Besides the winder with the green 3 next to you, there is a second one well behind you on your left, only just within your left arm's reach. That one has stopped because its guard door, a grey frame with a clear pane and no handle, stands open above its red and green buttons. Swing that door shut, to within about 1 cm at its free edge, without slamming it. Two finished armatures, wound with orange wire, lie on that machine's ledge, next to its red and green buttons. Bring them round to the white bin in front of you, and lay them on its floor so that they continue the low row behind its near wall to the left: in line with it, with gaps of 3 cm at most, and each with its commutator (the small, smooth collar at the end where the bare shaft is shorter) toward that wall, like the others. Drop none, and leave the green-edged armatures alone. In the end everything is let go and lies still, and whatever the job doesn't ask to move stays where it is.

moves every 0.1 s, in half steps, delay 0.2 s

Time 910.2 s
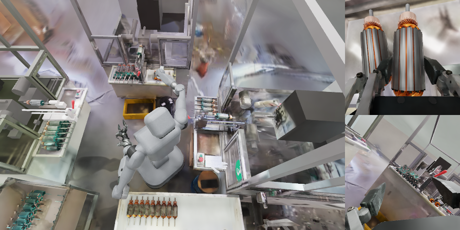C559 R377858444464488593567427516089e403846285 L469880612496579561598515486053e522801494

L464414462506488502490
L449430451504482498490
L451440449505480496490
L452450448505478496490
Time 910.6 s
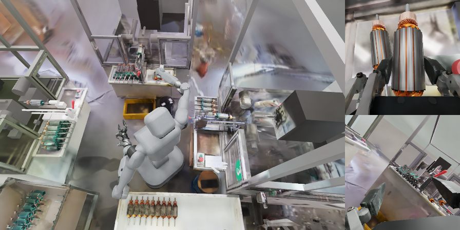C559 R377858444464488593567427516089e403846285 L469869604496579561599512490053e533795494

L456454446506478495490
L456456446506480495490
L451458445506480495490
L450460444508478496490e521498496
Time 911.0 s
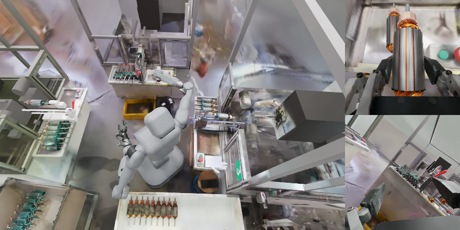C559 R377858444464488593567427516089e403846285 L462865592492579561600507504053e540793493

L453462446508478499490e522498494
L454468445507480500490
L453470443508478499490
L449468445508478499490
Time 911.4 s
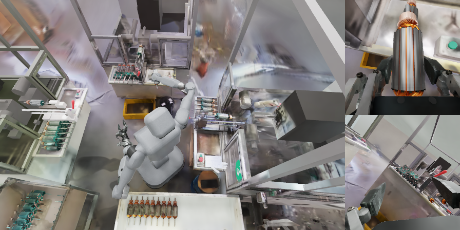C559 R377858444464488593567427516089e403846285 L455862579487578561598502519053e544792492

L450466447510478500490
L449466448510478500490
L452468448509478502490
L447468447510478503490
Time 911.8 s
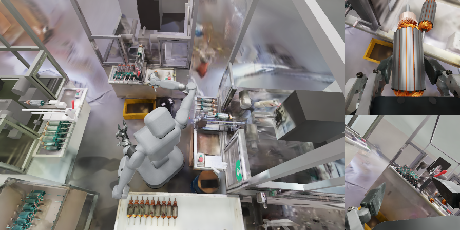C559 R377858444464488593567427516089e403846285 L447862566480577560594498533053e546792491

L448468450510478503490
L446470449509478505490
L448470450511476506490
L448470450511476506490
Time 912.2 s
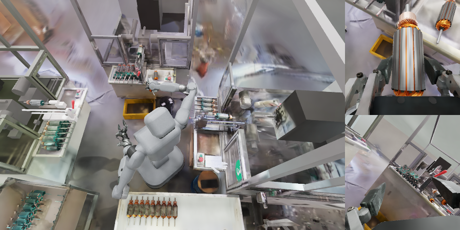C559 R377858444464488593567427516089e403846285 L438862554471575559588496548053e547792491

L448474450508478506490e499486502
L446474449510478507490e497486500
L442468450511476509490
L438464450510476510490
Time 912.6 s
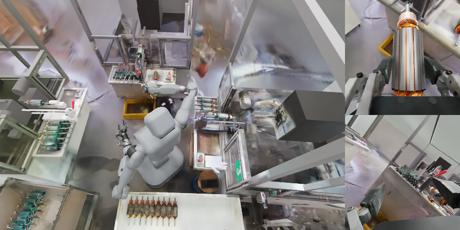C559 R377858444464488593567427516089e403846285 L430862542461573556579495561053e548791491

L438466450509476512490
L439468451510476513490
L441470449510476513490
L442470448507474513490
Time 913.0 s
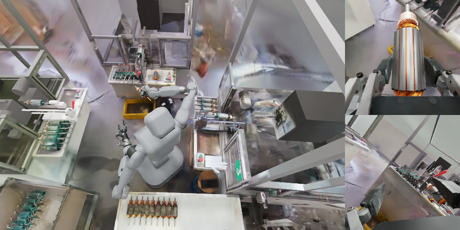C559 R376858444464488593567427516089e403846285 L420860530449569551567495574053e547791491

L440468446506474515490
L441466449508476516490
L442468450508476516490
L440468446507474518490
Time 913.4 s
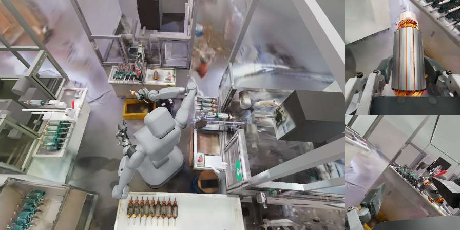C559 R376858444464488593567427516089e403846285 L411860519436564543553497585053e547792491

L441468445507474518490
L443466446507474518490
L441466445507472518490
L441466445505472519490
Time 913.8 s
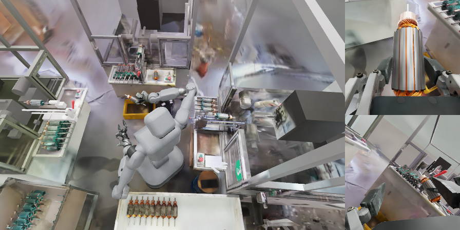C559 R376858444464488593567427516089e403846285 L402859507424557531537498593053e546793491

L445468447505474519490
L446468449507476520490
L446468446506474522490
L445470443504474521490
